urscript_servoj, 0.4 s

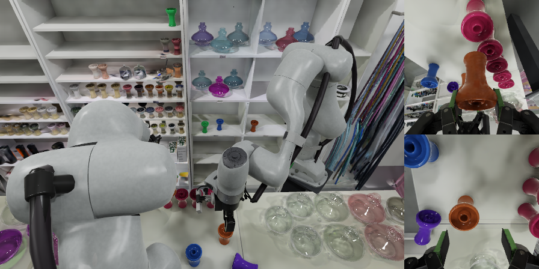R joints 66 15 21 -122 -9 134 45, 40 91 345, 2 -1 -100, 74 -67 3, 80. L joints 8 -3 -44 -134 -31 110 -39, 276 150 409, -48 -19 -85, 36 -93 1, 55. Camera -206 473 1136, 53 -55 -65, -72 -69 0
servoj([1.1574, 0.2694, 0.3617, -2.1206, -0.1592, 2.3429, 0.7921]) # right
rq_move(23) # right
servoj([0.1473, -0.0583, -0.7650, -2.3404, -0.5332, 1.9173, -0.6799]) # left
rq_move(96) # left

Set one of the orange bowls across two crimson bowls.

servoj([1.1719, 0.3245, 0.3638, -2.1009, -0.1566, 2.3902, 0.8178]) # right
servoj([0.1365, 0.0475, -0.7785, -2.2850, -0.4820, 1.9596, -0.7545]) # left
rq_move(212) # left
